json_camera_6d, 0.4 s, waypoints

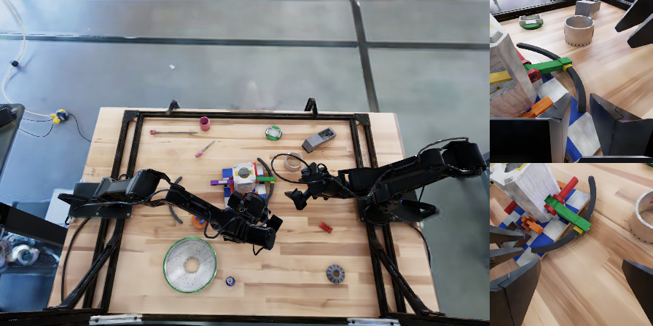R 171 84 1006, -63 3 77, 66 -49 56, 79. L 64 131 1007, 46 -44 77, 84 50 -21, 19. Camera 1024, 1 -42 -91
{"right": {"position": [0.171, 0.084, 1.006], "rotation": [-0.397, -0.869, -0.295, 0.665, -0.494, 0.561], "gripper": 0.079}, "left": {"position": [0.064, 0.131, 1.007], "rotation": [0.297, -0.745, -0.597, 0.836, 0.505, -0.214], "gripper": 0.019}}

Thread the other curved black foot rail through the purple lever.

{"right": {"position": [0.171, 0.084, 1.006], "rotation": [-0.398, -0.869, -0.295, 0.665, -0.494, 0.560], "gripper": 0.080}, "left": {"position": [-0.093, 0.099, 0.986], "rotation": [0.316, -0.936, -0.156, 0.919, 0.342, -0.194], "gripper": 0.018}}
